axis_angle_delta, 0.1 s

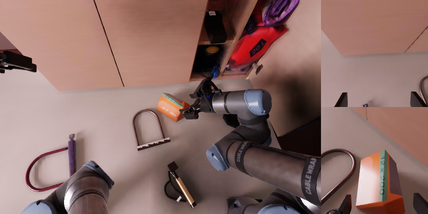R 431 -106 123, 38 58 -72, 84 -55 0, 87. L 373 384 408, 47 -2 -88, 1 -100 3, 88. Camera 72 -8 754, 48 2 -88, 1 -100 -1

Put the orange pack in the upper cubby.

right position: 0.1 0.3 -2.2; rotation: -0.63 -0.70 -0.34 1.4; gripper: 8.7
left gripper: 8.8
